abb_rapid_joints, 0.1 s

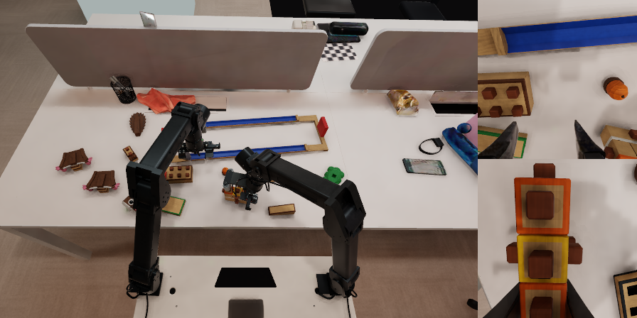R joints 43 114 90 -56 -7 -34, 290 -7 59, 2 20 -98, 98 -22 -2, 31. L joints -15 126 121 -83 -1 -21, 411 176 106, 0 0 -100, 7 -100 0, 51. Camera -93 41 915, 53 -2 -85, 0 -100 2
T_ROB_R: MoveAbsJ [42.7,114.4,90.4,-56.4,-6.8,-34.2], vmax, fine, tool0;
T_ROB_R: g_MoveTo 30.9;
T_ROB_L: MoveAbsJ [-15.4,126.3,121.3,-83.5,-0.7,-21.3], vmax, fine, tool0;
T_ROB_L: g_MoveTo 51.2;

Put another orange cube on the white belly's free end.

T_ROB_R: MoveAbsJ [44.3,110.3,85.4,-51.9,-4.5,-21.8], vmax, fine, tool0;
T_ROB_R: g_MoveTo 0.0;
T_ROB_L: g_MoveTo 50.7;
